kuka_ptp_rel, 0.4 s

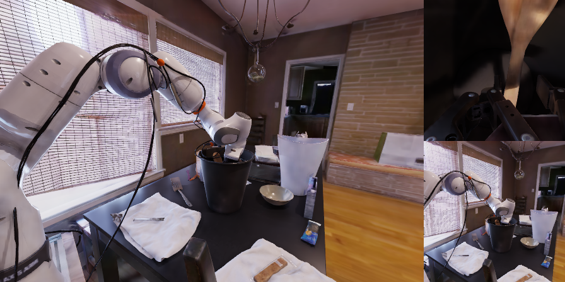R joints -13 38 8 -92 21 133 85, 724 -12 146, 13 34 -93, 97 -26 4, 46. Camera 89 -526 510, 70 69 -22, 70 -71 1

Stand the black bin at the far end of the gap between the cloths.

PTP_REL {A1 5.54, A2 -13.66, A3 -4.13, A4 -7.45, A5 -8.49, A6 -2.74, A7 8.59}
GRIP(51.2)
